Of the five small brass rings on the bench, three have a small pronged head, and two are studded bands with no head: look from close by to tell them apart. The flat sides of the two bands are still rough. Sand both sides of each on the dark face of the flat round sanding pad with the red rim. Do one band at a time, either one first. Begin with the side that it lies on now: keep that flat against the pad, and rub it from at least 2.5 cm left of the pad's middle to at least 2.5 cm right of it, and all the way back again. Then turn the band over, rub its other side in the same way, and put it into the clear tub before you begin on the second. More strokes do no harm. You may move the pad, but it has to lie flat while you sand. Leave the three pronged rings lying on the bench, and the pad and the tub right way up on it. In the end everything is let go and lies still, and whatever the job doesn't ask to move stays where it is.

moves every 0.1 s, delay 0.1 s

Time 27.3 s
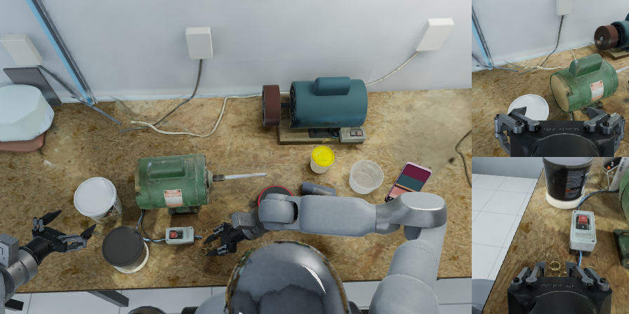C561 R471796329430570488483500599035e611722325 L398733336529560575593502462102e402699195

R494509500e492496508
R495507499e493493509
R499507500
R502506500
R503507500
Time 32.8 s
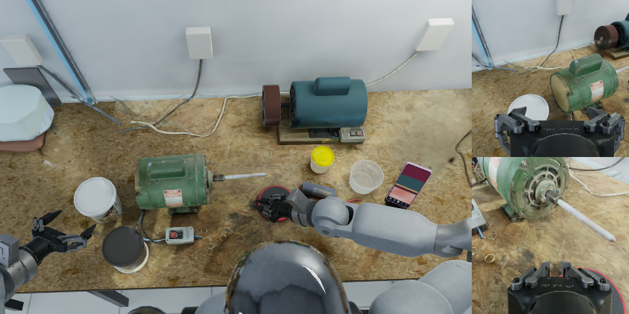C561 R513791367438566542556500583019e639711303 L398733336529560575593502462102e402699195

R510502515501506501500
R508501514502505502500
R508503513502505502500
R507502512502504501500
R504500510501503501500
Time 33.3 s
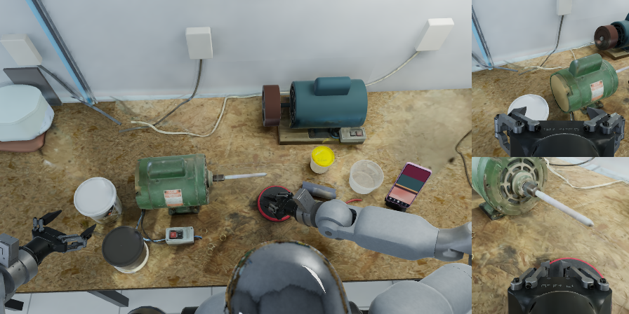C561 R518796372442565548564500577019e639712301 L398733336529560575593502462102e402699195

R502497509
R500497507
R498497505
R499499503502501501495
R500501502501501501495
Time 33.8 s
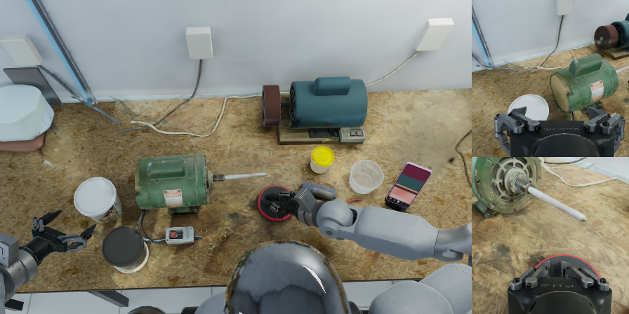C561 R520797374442565550565500576017e639713300 L398733336529560575593502462102e402699195

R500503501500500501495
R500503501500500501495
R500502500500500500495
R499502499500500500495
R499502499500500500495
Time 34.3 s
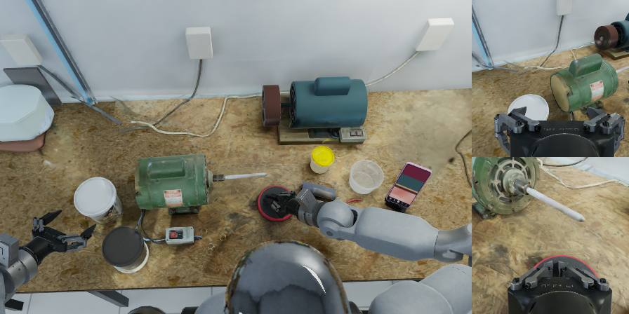C561 R520797374442564551566500576009e639713300 L398733336529560575593502462102e402699195

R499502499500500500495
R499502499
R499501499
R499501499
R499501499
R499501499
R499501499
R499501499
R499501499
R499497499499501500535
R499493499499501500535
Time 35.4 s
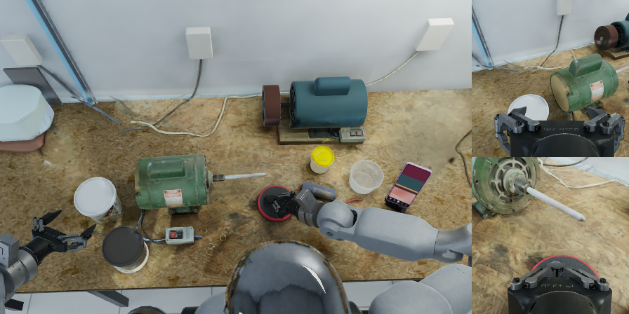C561 R520797374442564551566500575004e639713300 L398733336529560575593502462102e402699195

R494490494500500500528
R491488492501500500510
R482484483
R475483477501498502500
R471485472501497502500
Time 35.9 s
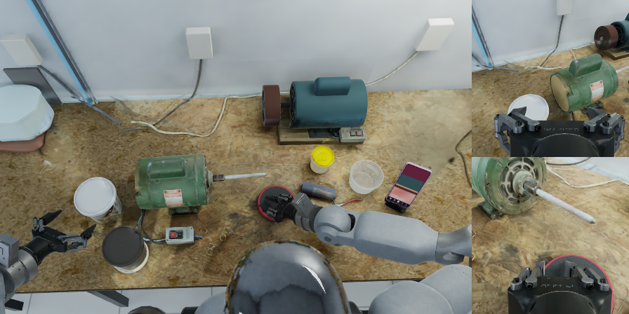C561 R517795368443565550566499575035e639713300 L398733336529560575593502462102e402699195

R472488472501498502500
R472490471500498502500e493515498
R473491471500497502500e492516498
R473489473501498502500
R473490474
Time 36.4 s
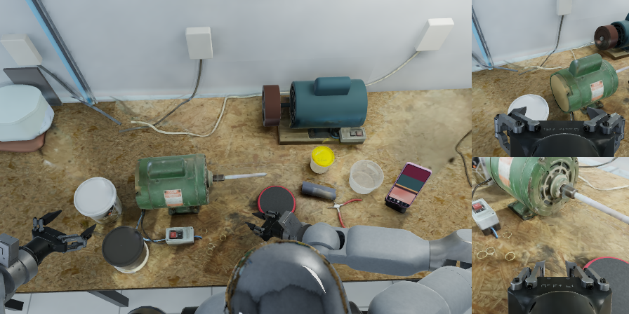C561 R506793353441565548563499578035e636719300 L398733336529560575593502462102e402699195

R480492483
R481495486500498502500
R482496489
R480496486
R486495492
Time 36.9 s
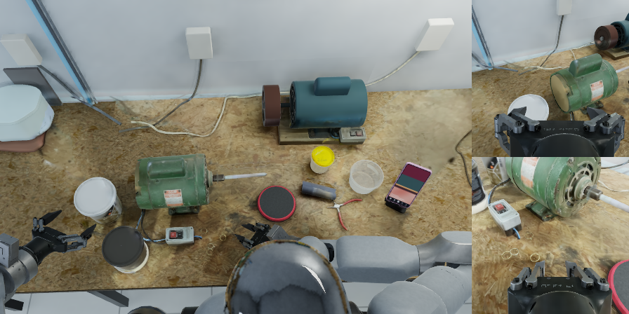C561 R497793343440565547562500579035e631725301 L398733336529560575593502462102e402699195

R488496495
R488497498e492503509
R487498497501499501500e492502510
R489497500
R491496501
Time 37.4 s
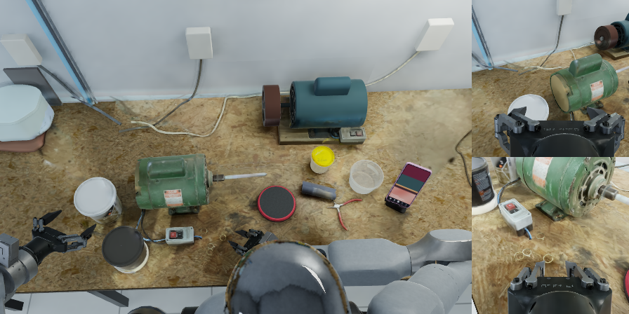C561 R493794340440565546561500580035e628728304 L398733336529560575593502462102e402699195

R492496501
R492497500
R493497500
R492497500e495499508
R494496502e496496509
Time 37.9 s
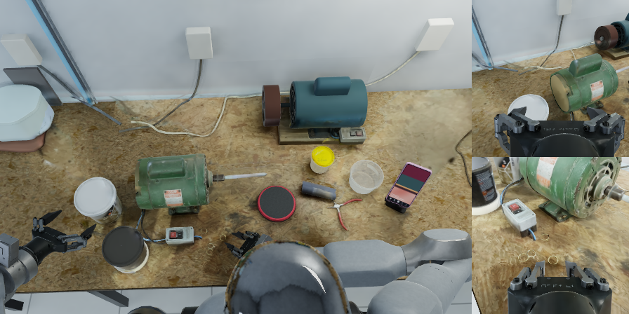C561 R490795338440565546560500580035e626730305 L398733336529560575593502462102e402699195

R496494504
R497494505
R497494504
R497494504
R497494504
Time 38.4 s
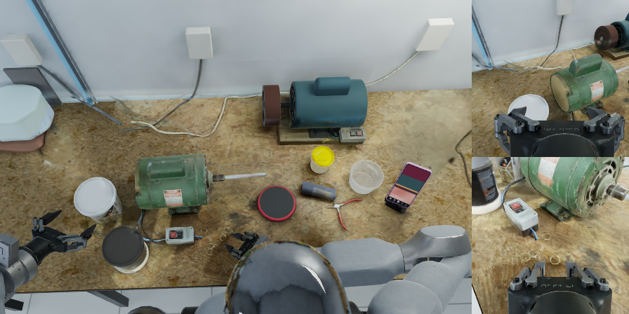C561 R490795338440565546560500580035e625729307 L398733336529560575593502462102e402699195

R498495503
R499496502
R499498501
hold
hold
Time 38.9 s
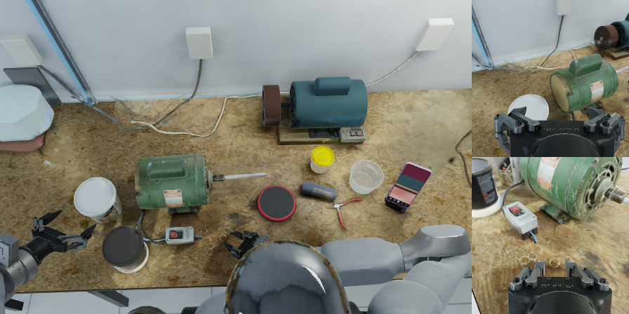C561 R489794339439564546561500580035e624730307 L398733336529560575593502462102e402699195

hold
R495506504
R491511507
R491513508
R493511506
R494509505
R495507503
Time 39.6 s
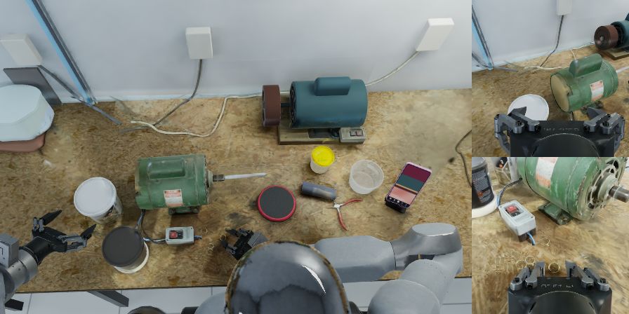C561 R485798342439564547561500579035e621732309 L398733336529560575593502462102e402699195

R498506501
R500506499
R502508497
R502509496
R502509496
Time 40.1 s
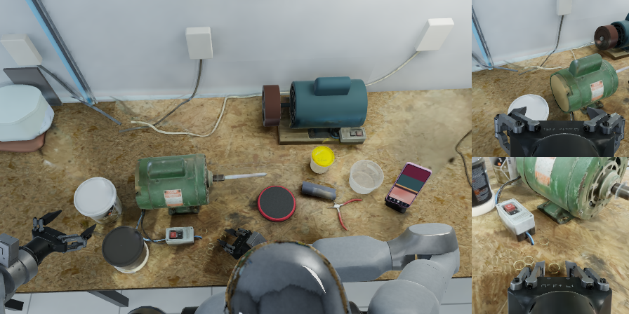C561 R485800343439564547561500579035e620733309 L398733336529560575593502462102e402699195

R502506498
R502504498
R502503498
R502503498
R502503498
R502503498
R502503498
R501503498
R501503498
R501503498
R501503498
R501503498
R501503498
R501502498
R501502499
R501502498
R501502498
R501501498500499500495
R501500498500499500495
R501500499499500500495
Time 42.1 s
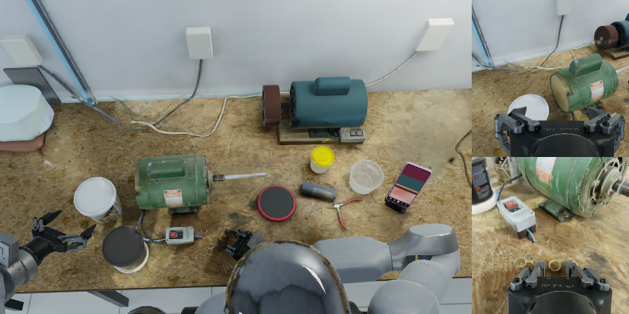C561 R485801342438563547560500580032e620733308 L398733336529560575593502462102e402699195

R501500500499500500495
R501500501500500500495
R500500500500500500495
R500500500500500500495
R499500499500500500495
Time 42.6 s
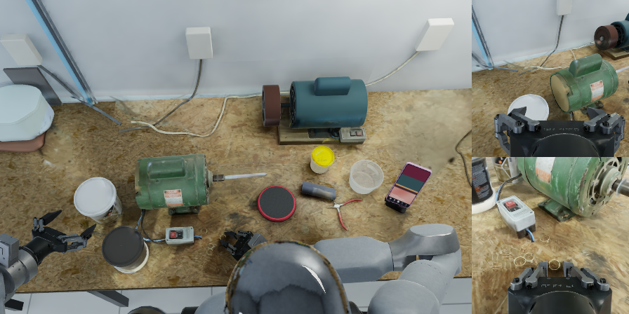C561 R485801342439564547560500580025e620732308 L398733336529560575593502462102e402699195

R499500499500500500495
R499500499500500500495
R499500500500500500495
R499500500500500500495
R499500500500500500495
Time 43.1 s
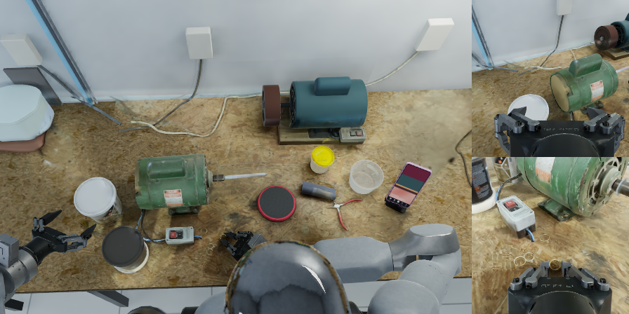C561 R485801342439564547560500580021e621732308 L398733336529560575593502462102e402699195

R500496500500500500508
R500492500
R503487504
R507482511
R512476520502501502500
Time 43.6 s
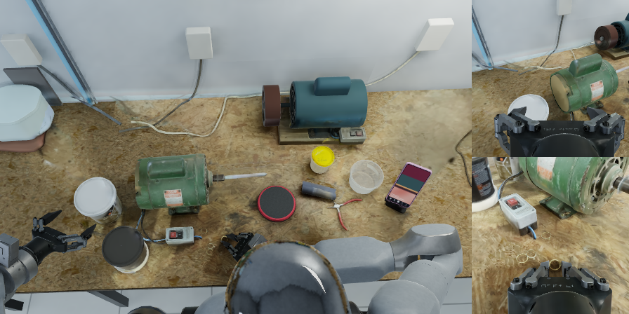C561 R487800341439565545560500580021e622731308 L398733336529560575593502462102e402699195

R516474524502502502500
R520477527503502502500
R520481527503502502500
R523486529503502502500
R522487529503502503500
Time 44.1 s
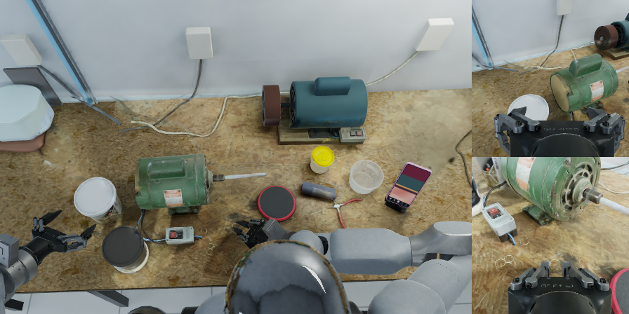C561 R497793351439564547562501579021e631722306 L398733336529560575593502462102e402699195

R524491531503503502500
R524492530503502501500
R524493530503502501500
R524494531504502502500e511493487
R524497530504502502500e509496487
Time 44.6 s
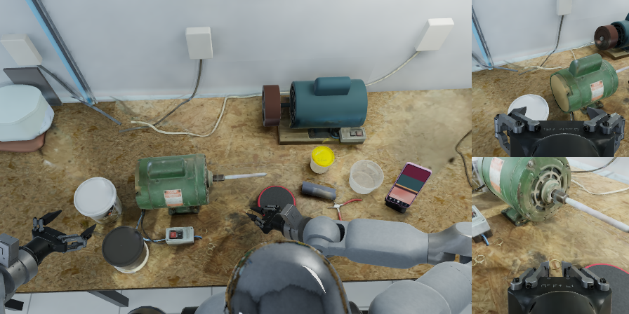C561 R508793362439562549563501577021e637716302 L398733336529560575593502462102e402699195

R523500527503503501500
R514497520
R510497517
R508498516
R510499517
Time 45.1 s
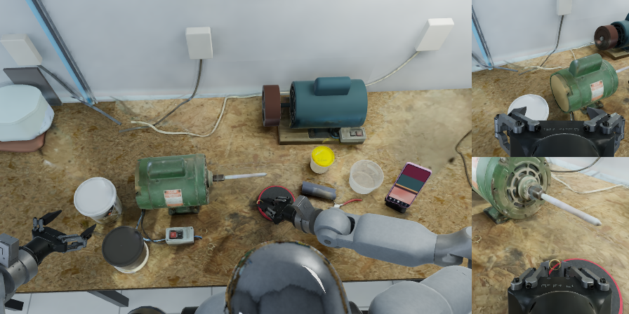C561 R516795369440561551565501576021e639714299 L398733336529560575593502462102e402699195

R507497514
R506496513502501501500
R503494510502501502500
R503496508
R501498505
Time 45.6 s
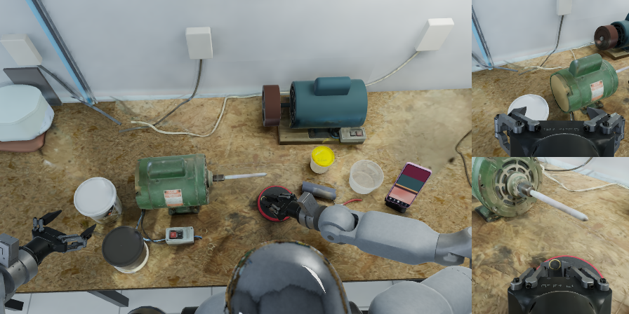C561 R519797373439560552566501575021e640714298 L398733336529560575593502462102e402699195

R501500504
R502502504
R503504503
R503504503e500505496
R503503502e500504497
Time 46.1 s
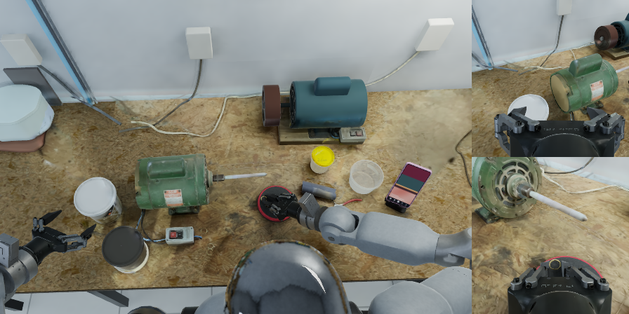C561 R519797373438559553565501576021e640714298 L398733336529560575593502462102e402699195

R503503502
R503503502
R503503502
R503503502
R503503502
R503503502
R503503502
R503503502
R503503502
R503503502
R503503502
R507502503501502499500
R511501504501505499500
R516501505501506499500
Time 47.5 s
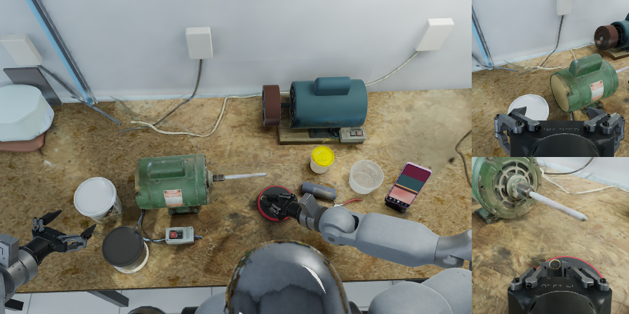C561 R520797373439558554567501574021e640715296 L398733336529560575593502462102e402699195

R520501505501506499500
R522501507501507499500
R522501507501507499500
R522501507501507499500
R522501507501507499500
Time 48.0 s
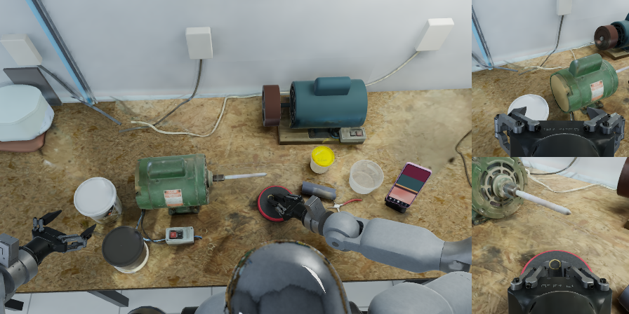C561 R526797374444557559573501568020e642714293 L398733336529560575593502462102e402699195

R522501507501507499500
R523501508501507499500
R522501507501506499500
R520502507501505499500e504500489
R517501507501504499500e503501490
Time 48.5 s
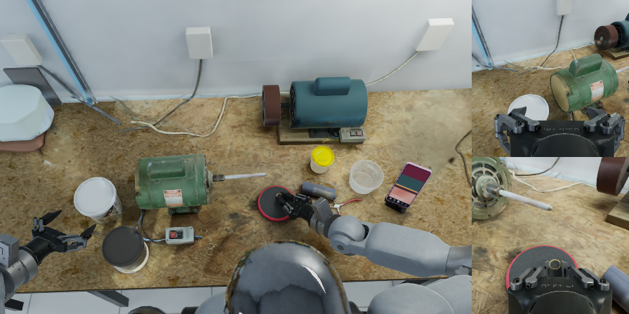C561 R533797376449556565579501561020e644713290 L398733336529560575593502462102e402699195

R513501506
R513502506501503498500
R514502506501504498500
R516501506501505499500
R516502506501506499500
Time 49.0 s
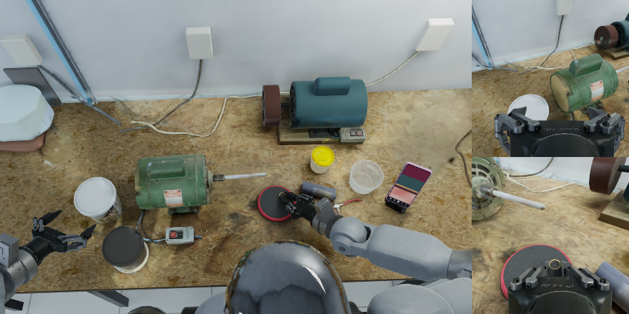C561 R536797377451556567581502558020e644714288 L398733336529560575593502462102e402699195

R514502505500505498500
R512502505500506498500
R511501505501508499500
R508502504501506499500
R507502503500503499500
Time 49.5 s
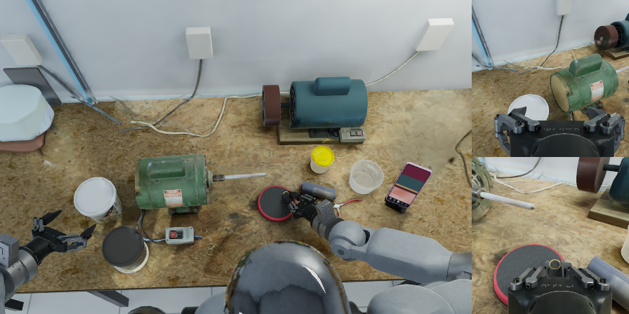C561 R539797378457555571586501551020e644714287 L398733336529560575593502462102e402699195

R507501503
R506501503
R506501503
R507502503
R507501503
R506501503
R506502503
R507502503
R507501503
R506501503
R506502503
R503501500501504499500
R499501496501507499500
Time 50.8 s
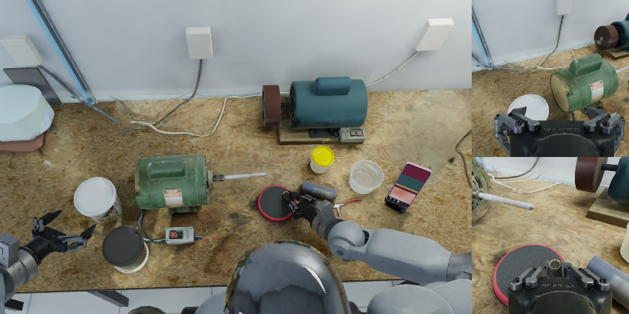C561 R539797378459555572587501549021e643716287 L398733336529560575593502462102e402699195

R493502491501508499500
R486502486500508500500
R480502481499505501500
R475502477499502502500
R475502478
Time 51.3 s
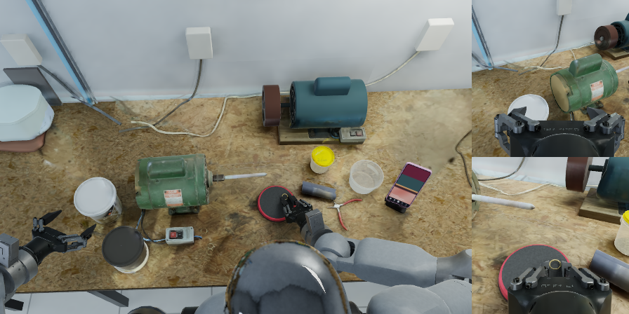C561 R537797375470554579593498537021e640722288 L398733336529560575593502462102e402699195

R475502479
R476502479e491516496
R477502479e491516494
R500500500500500500500
R500500500
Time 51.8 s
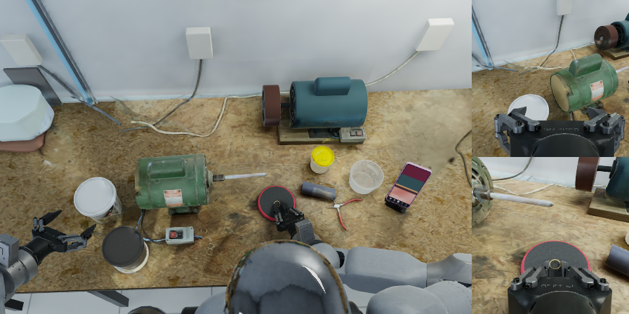C561 R530797369470554579593498536021e637727288 L398733336529560575593502462102e402699195

R503500503
R503500503
R503500503
R503500503
R503495503
R503491503
